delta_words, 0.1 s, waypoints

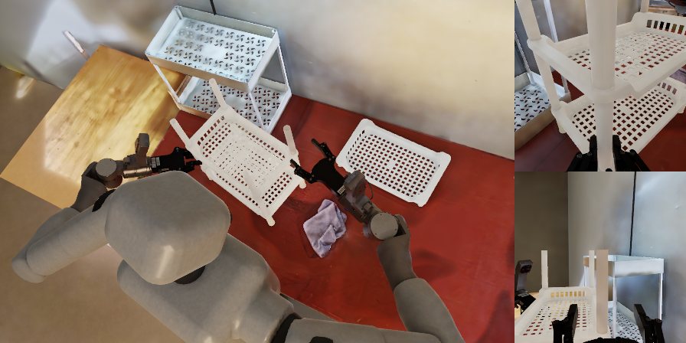R -81 976 531, -65 -29 70, 73 0 68, 69. L -413 1110 620, 95 26 18, 19 0 -98, 17. Camera 1240, -18 88 44, 98 20 0

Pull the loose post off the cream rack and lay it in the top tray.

R right 0 tipaway 0 open 1 L right 1 away 1 tipaway 0 close 8
